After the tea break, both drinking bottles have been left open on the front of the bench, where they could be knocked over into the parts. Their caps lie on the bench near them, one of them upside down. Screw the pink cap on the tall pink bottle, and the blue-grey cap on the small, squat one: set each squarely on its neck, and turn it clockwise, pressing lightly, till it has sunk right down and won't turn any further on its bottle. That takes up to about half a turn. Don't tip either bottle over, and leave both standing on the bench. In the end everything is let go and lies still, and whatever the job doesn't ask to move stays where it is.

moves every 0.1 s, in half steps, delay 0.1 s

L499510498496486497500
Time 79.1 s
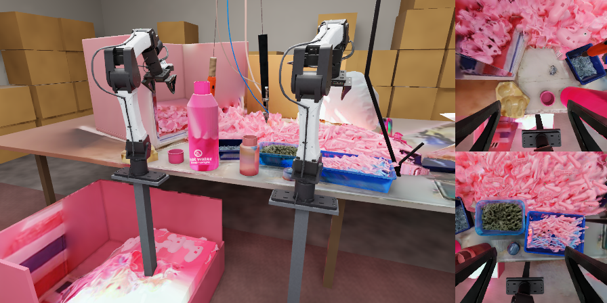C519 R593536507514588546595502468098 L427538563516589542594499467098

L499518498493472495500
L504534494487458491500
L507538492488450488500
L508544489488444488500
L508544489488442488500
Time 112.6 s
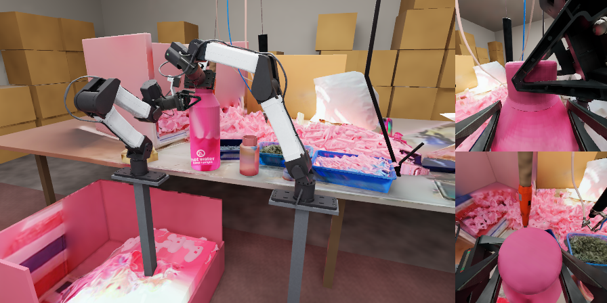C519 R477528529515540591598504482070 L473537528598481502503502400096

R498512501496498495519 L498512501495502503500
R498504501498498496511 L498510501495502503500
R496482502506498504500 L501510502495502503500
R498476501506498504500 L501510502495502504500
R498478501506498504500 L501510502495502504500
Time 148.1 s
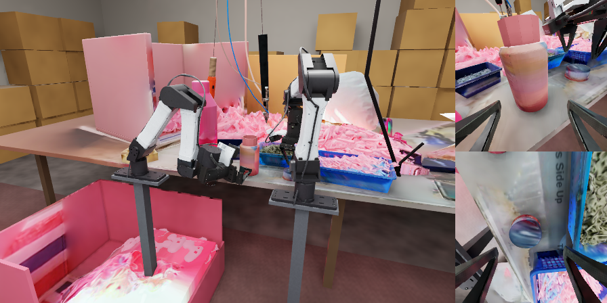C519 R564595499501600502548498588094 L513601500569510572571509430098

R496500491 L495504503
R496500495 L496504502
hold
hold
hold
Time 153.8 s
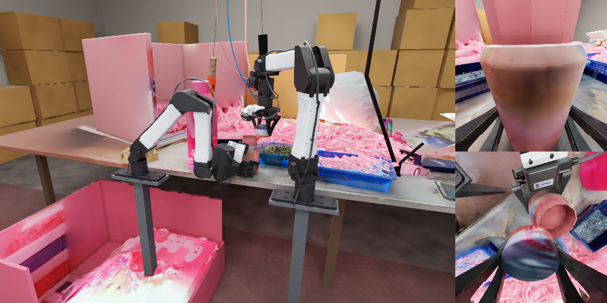C519 R535569508498600507434494575065 L523602513559507581581500441080

R501492497
R500492496
R500492496
R499494498
R499496498
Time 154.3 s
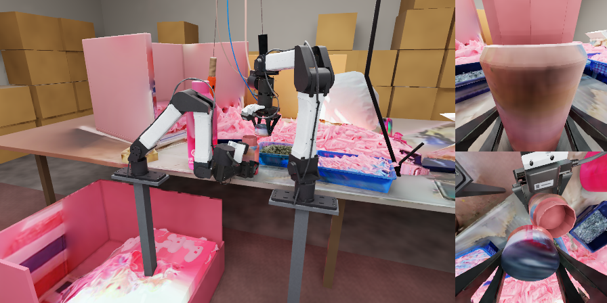C519 R535568508499600507434494575065 L523602513559507581581500441080

hold
hold
hold
hold
hold
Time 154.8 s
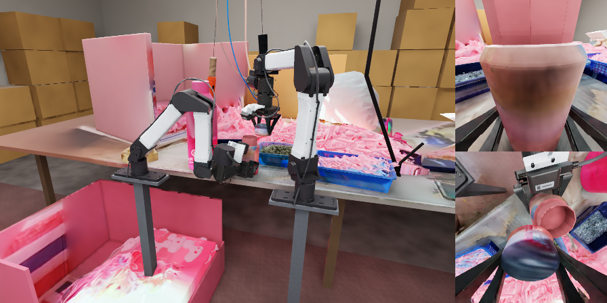C519 R535568507499600506434495575065 L523602513558507581581500441080

hold
R483500506502502499508
R469500510501504497500
R453502514
R452504515501508497500
R454506516502508499500
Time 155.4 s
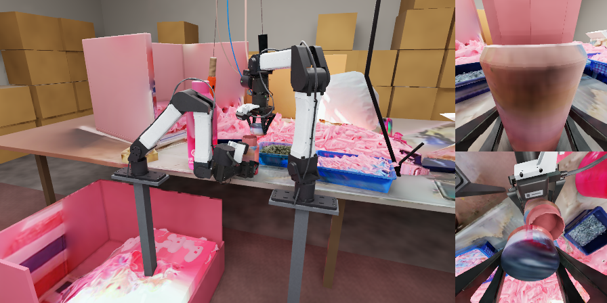C519 R528568509501600506432496573065 L523602513558507581581500441080

R459506516502508499500
R472512511500506500500
R483518506
R493514504
R497510504
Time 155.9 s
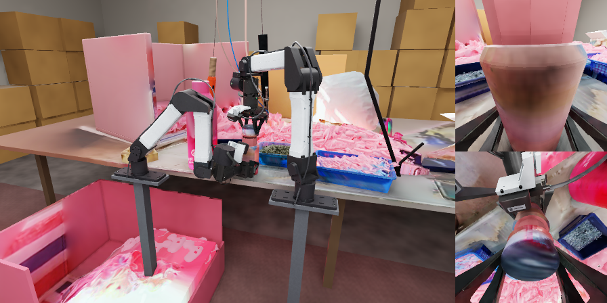C519 R523569510502600506432497573065 L523602513558507581581500441080

R499510503
R499510503
R499510503
R501510502
R499516503
R497518504501500502500
